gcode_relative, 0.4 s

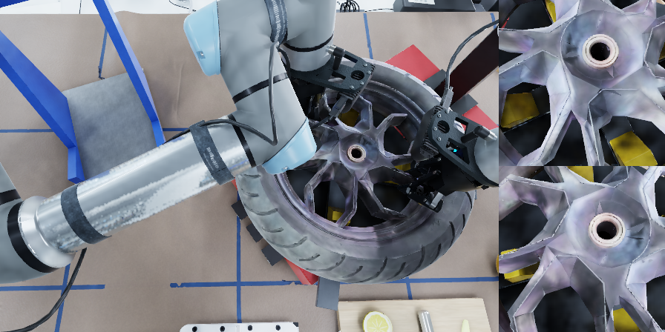R 376 -325 224, 10 19 -98, 87 -49 0, 29. L 509 -145 224, -12 -16 -98, -81 59 1, 30. Camera 211 -19 794, 33 -2 -94, -3 -100 1

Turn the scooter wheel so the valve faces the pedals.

T1 G91 G1 X1.2 Y2.1 Z-6.9 A-0.2 B-0.3 C0.1 S28.6
T2 G91 G1 X-2.6 Y-2.4 Z-5.7 A0.0 B-0.1 C0.2 S29.3
